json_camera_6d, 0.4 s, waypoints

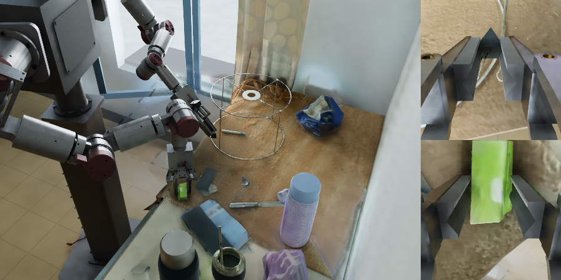R -98 173 1364, 0 75 66, -99 10 -11, 32. L 1 -36 1534, 62 78 9, -57 53 -63, 16. Camera 1041, 0 -76 -65
{"right": {"position": [-0.098, 0.173, 1.364], "rotation": [0.149, 0.651, -0.744, -0.989, 0.097, -0.114], "gripper": 0.032}, "left": {"position": [0.001, -0.036, 1.534], "rotation": [0.537, -0.344, -0.771, -0.569, 0.527, -0.631], "gripper": 0.016}}

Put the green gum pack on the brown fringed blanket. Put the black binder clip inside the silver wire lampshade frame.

{"right": {"position": [-0.096, 0.173, 1.366], "rotation": [0.151, 0.652, -0.743, -0.989, 0.101, -0.112], "gripper": 0.000}, "left": {"position": [0.084, -0.027, 1.571], "rotation": [0.602, -0.400, -0.691, -0.405, 0.593, -0.696], "gripper": 0.000}}
